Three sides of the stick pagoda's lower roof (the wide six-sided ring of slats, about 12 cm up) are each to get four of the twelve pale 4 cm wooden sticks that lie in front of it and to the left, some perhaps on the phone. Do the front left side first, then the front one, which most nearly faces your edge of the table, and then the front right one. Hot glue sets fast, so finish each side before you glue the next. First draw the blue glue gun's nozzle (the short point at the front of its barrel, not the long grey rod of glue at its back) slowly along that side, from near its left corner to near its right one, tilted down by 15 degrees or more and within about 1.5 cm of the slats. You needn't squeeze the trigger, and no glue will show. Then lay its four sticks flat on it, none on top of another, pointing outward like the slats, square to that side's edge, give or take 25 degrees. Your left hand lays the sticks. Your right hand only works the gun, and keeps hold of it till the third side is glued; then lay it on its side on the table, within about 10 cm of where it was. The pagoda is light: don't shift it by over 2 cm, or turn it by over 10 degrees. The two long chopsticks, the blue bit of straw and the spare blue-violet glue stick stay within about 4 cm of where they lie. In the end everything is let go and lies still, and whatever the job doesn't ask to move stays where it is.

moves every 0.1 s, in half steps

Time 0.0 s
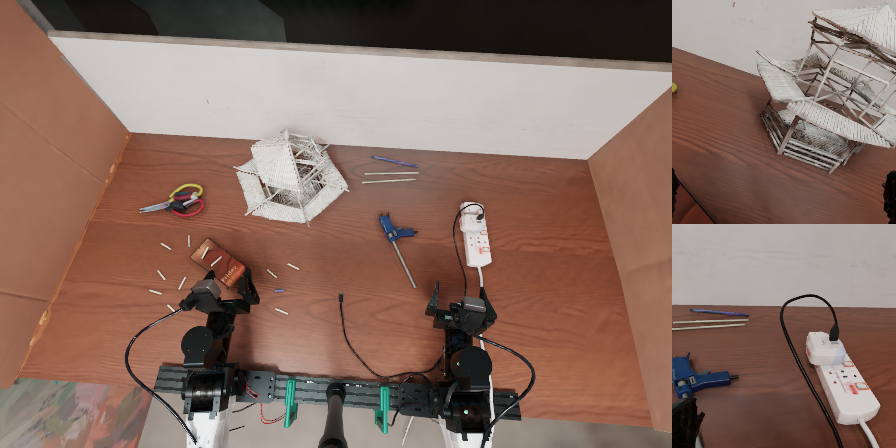C567 R574684293520508598597486481096 L441684302503511599595470501095

R496500502492496495500 L494506502492500507500
R492500505485494491500 L488510503487500513500
R487498511473488484500 L476516506475502522500
R481478513472482478500 L472506506472506528500
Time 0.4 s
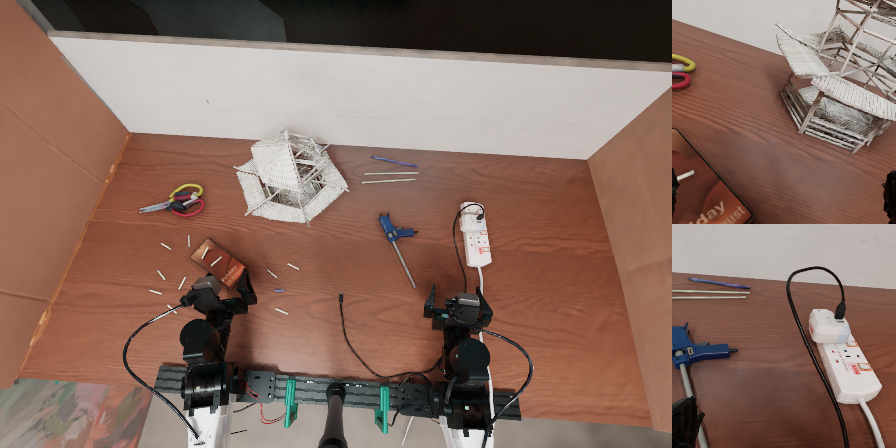C567 R573689294518521596597479486096 L437691302499525597597476508095

R477466520472476476500 L468494508472514530495
R478468524470474474500 L469490512474520530495
R478470530470472474500 L467494512474524528493
R478470532470470476500 L467496512476528526493
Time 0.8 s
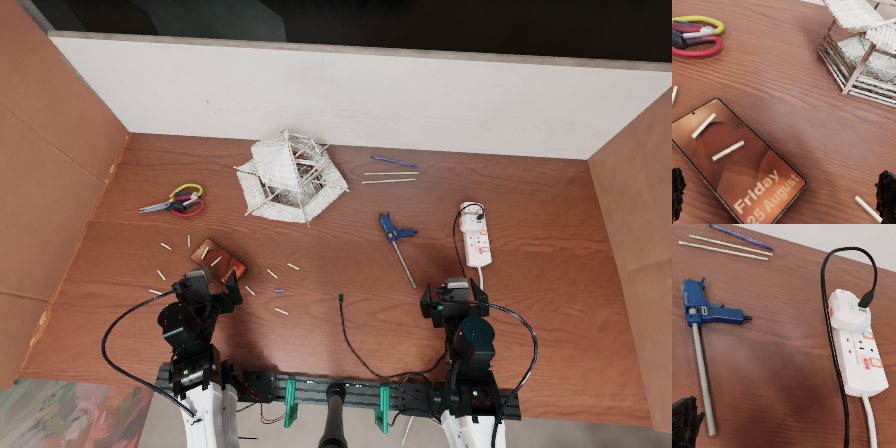C567 R570690297510541591594467504096 L428697302497546589599488510087

R479472538472468476495 L461492513482530525493
R479472542472466478495 L459490513486532523493
R479474546473464480493 L457492511489534519493
R481474549475464480493 L455492511493534519493
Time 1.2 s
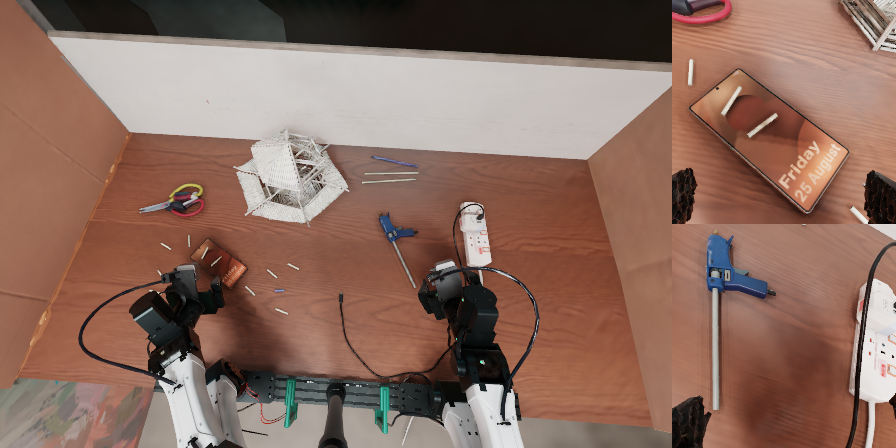C567 R568691301502560580588461527088 L419702301502560580600493503076

R482474553477462482493 L451492511497534516493
R484476555477460482493 L447492512501534516493
R484480559477458484493 L443496512503534514493
R486478563479456485493 L439498510507534514493
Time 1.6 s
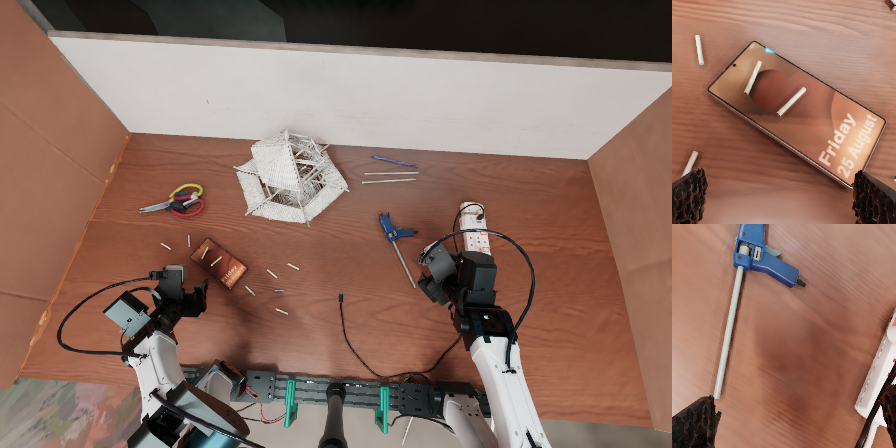C567 R565693308494576564577463552078 L410707300511567573599492493066

R486482565481456487493 L439502510511532513493
R486486565481454487493 L436504508513532513493
R486490565481454489493 L438508506517532513493
R489494567483452491493 L436510506519532513493
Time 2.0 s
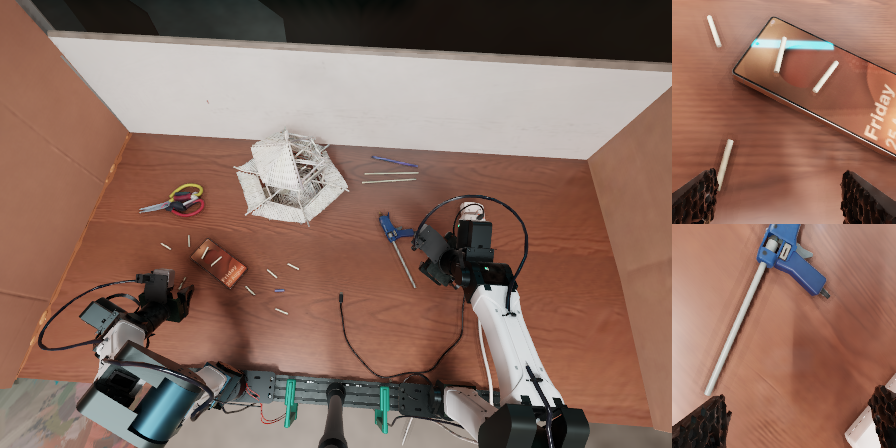C567 R564695316486587547561470573068 L400713298519567571598491482055

R491500569483452493493 L447526514521530513493
R491504569484452495493 L455540521523526512493
R494498553494464498493 L471526522519520511493
R494502555494462498493 L479500519517512509493
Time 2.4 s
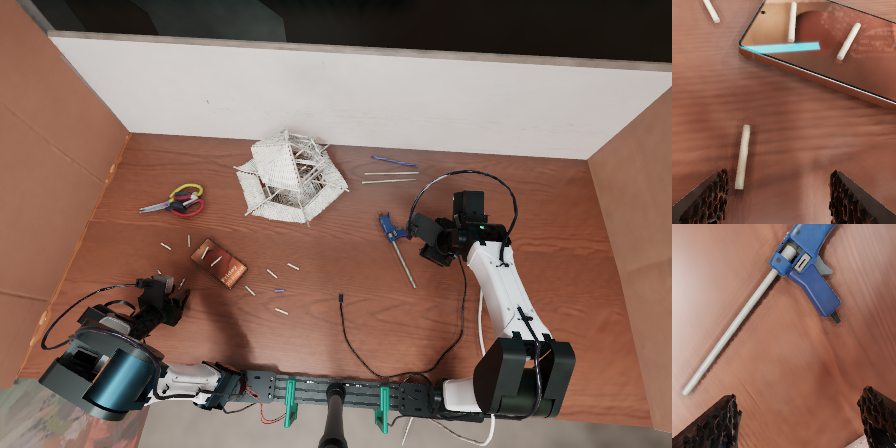C567 R562698324481593532544479588057 L396722298527565571595493471045

R494506557490460499493 L479478517515506511493
R495516569488454499494 L479476517515504509493
R494524565486452501500 L481478515512502505493
R492522563490450501500 L481478515510502505493
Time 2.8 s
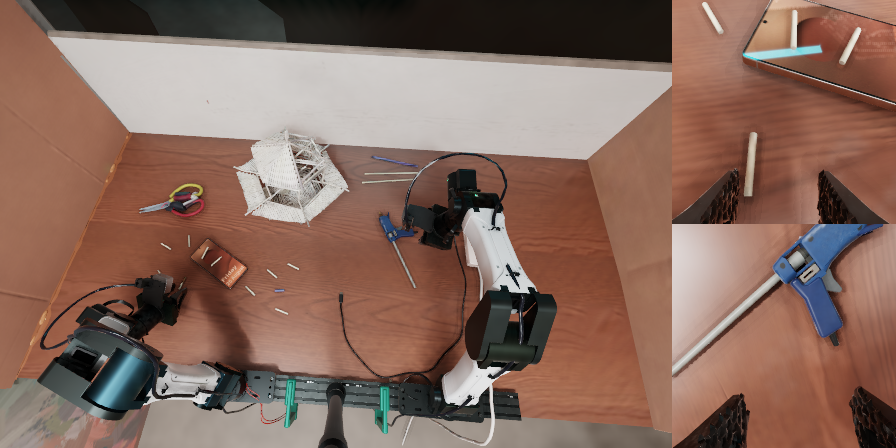C567 R562702332477596515524490597051 L395721299526563573595497469034

R492520563494450502500 L487484511508502503493
R492524557494450502500 L494492506506500502493
R490530553494450504500 L498498502502500500494
R489522539498462504500
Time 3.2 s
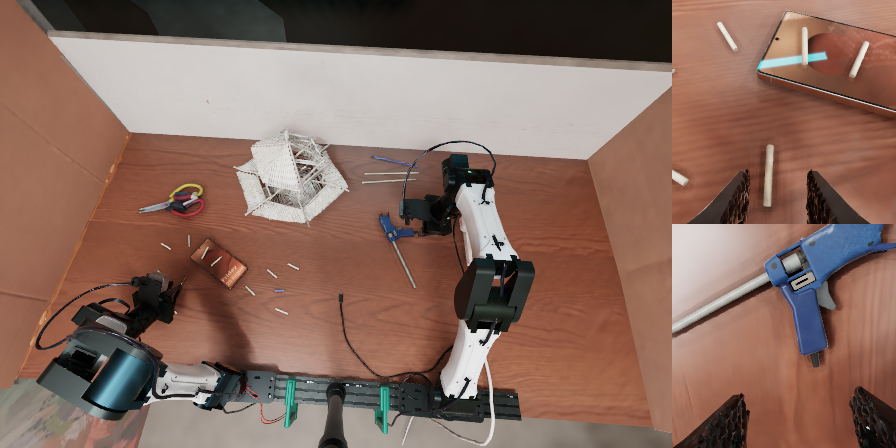C567 R562707338476597503504498600051 L393719300525561575595500468025

R490524529502470506500
R491520521502478506500
R491522519502482506500
R491524515500486506500
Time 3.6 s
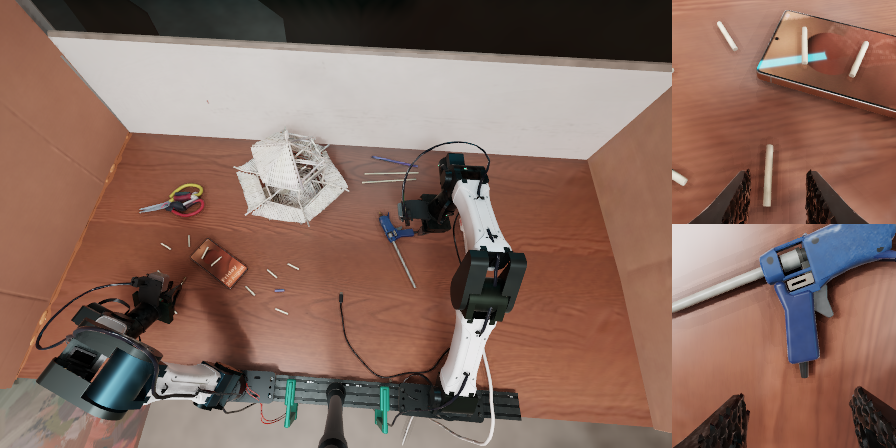C567 R562711341475597499491499600051 L393719300525561575595500468024

R491522515500488504500
R489518517500488504500
R489518517500490504500
R489518515500490504500
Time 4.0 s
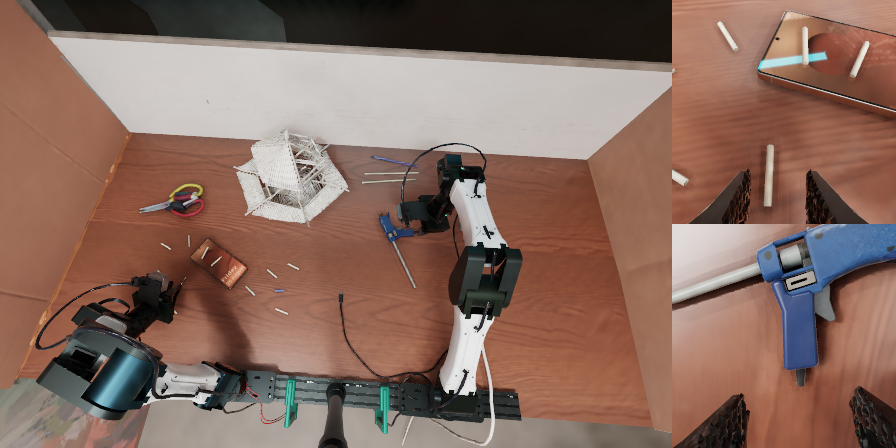C567 R563714342475597497487500599051 L393719301525561575595500468024

R489516513500490504500
R489510511500492504500
R489506509500494504500
R489502509500496504500
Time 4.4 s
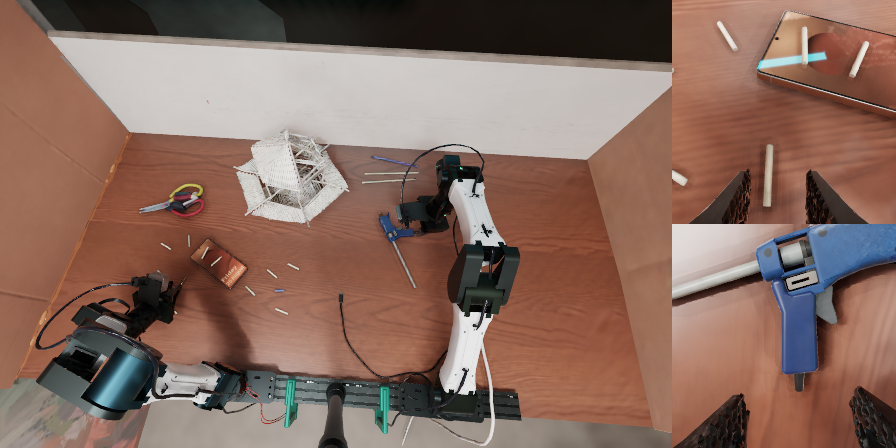C567 R563716342475597496485500599051 L393719300525561575595499468024

R489502509
R489502509
R490504505
R492502503
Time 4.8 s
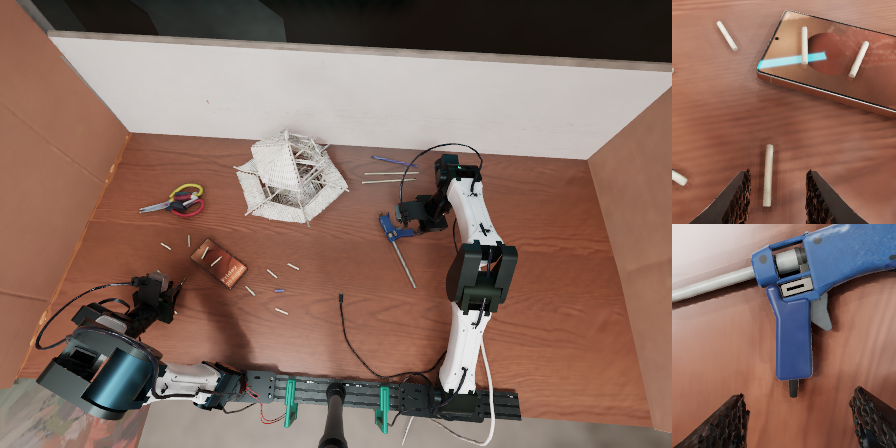C567 R561716343474596496484500599051 L393719300525561575595499468024

R496500502
hold
hold
hold
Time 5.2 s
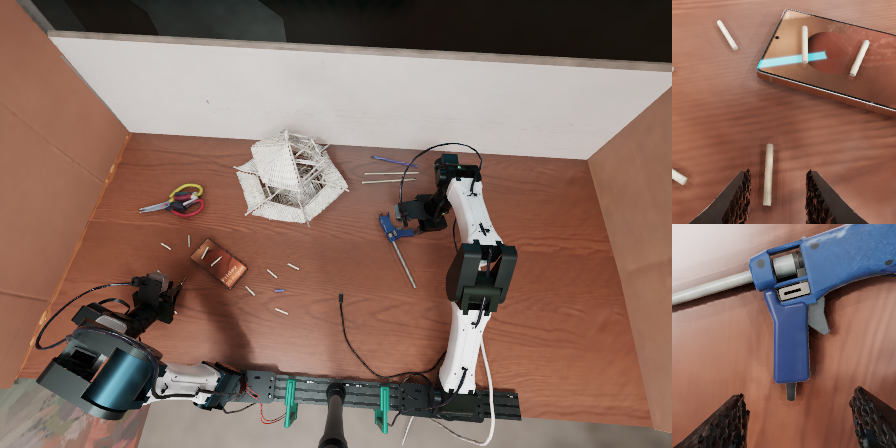C567 R561716343473596496483500599051 L393720300525561575595499469024

hold
R496514500
R492528499
R488546495
R487560487
R491560483494502500500
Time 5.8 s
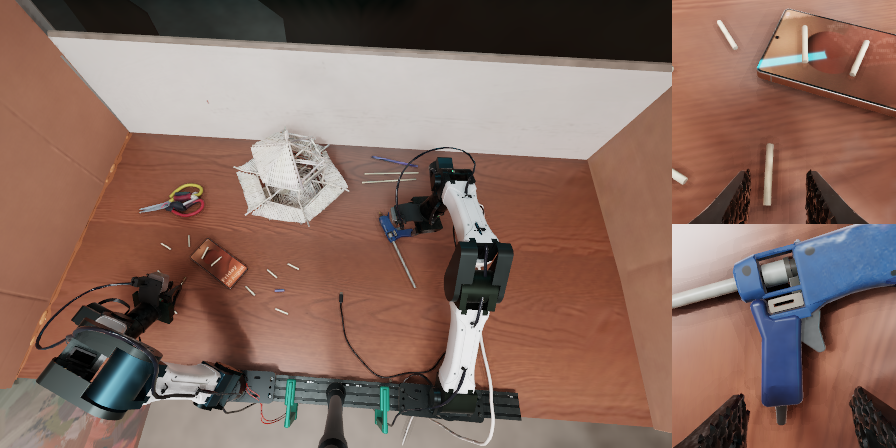C567 R559722345473596498482497598051 L393720300525561575595499469024

R497558482494504500500
R499546484494504500500
R501538484494504500500
R501526486494504500500
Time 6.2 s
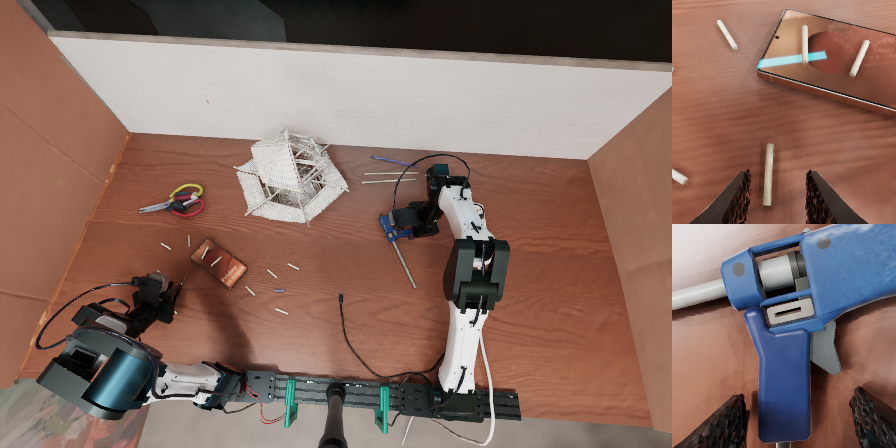C567 R559727344473596497482497598051 L393720300525561575595499469024

R501518486494504500500
R501514488494504500500
R501514488494504500500
R501514490496504500460
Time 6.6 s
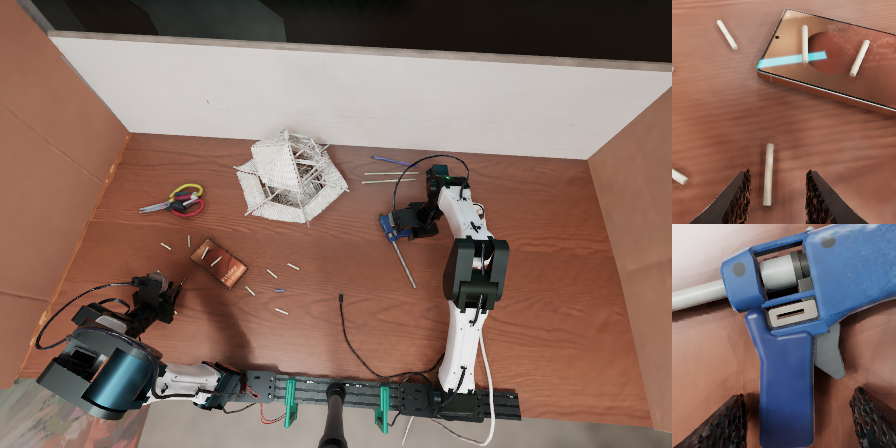C567 R559728344473596497482498598040 L393720300525561575595499469024

R501512490496504498460
R501508492496504498471
R501504492496504498477
R503506492496504498477
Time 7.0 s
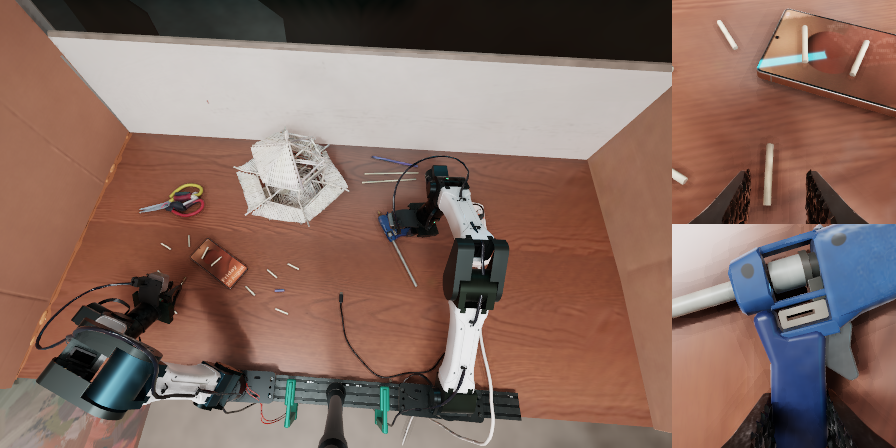C567 R559728344472596497482498598023 L393720300525561575595499469024

R501506492498502498477
R504506494
R503506492
R501506492
R501504492
R501506492
R503504492
R503504492
R501504492
R493492492
R483480493
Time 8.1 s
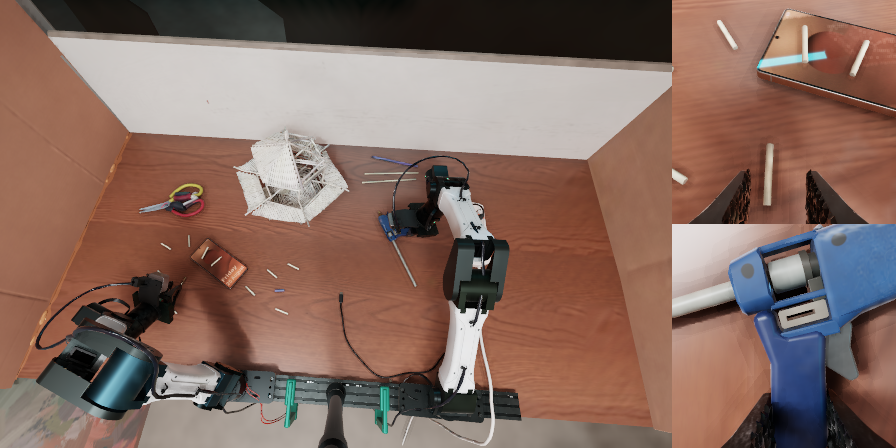C567 R558728343472596497483498599023 L393720300525561575595499469024

R456476499
R434472501
R440472506
R449474512
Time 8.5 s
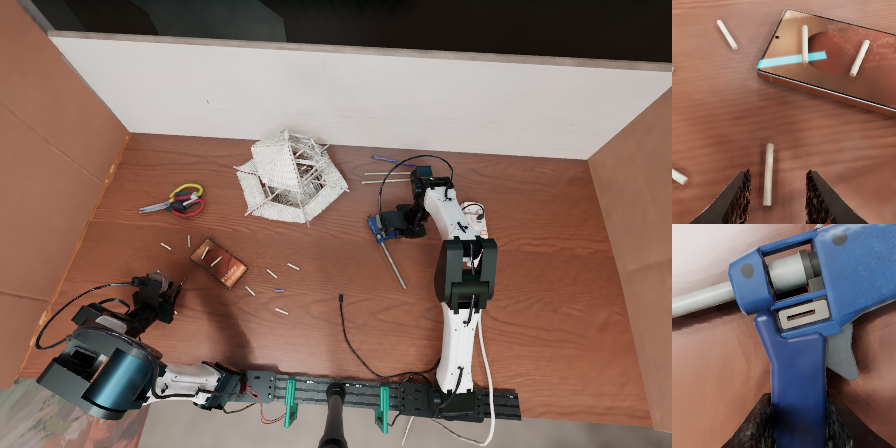C567 R549728342473596493481502598024 L393720300525561575595499469024

R461476515506504500490
R465476518506504500490
R469478520506504500490
R471478522508502499490
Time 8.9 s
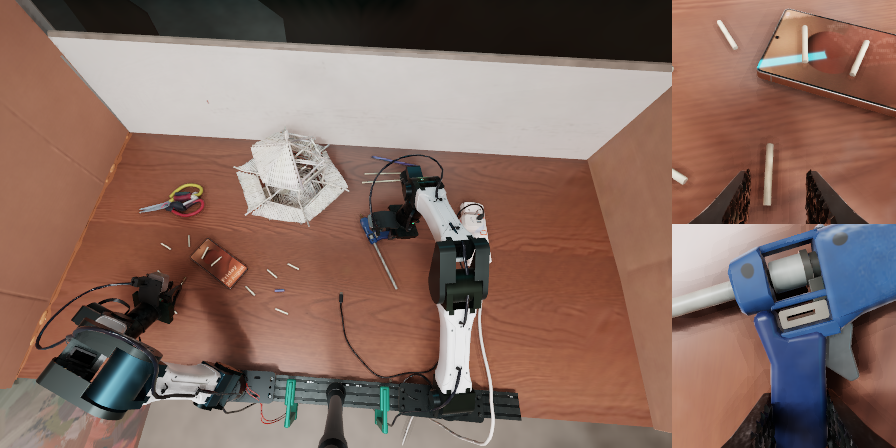C567 R544728341473596492483503598024 L393720300525561575595499469024

R479484521508502499490
R488490523508502499490
R490494523508502499490
R489498521508502499490
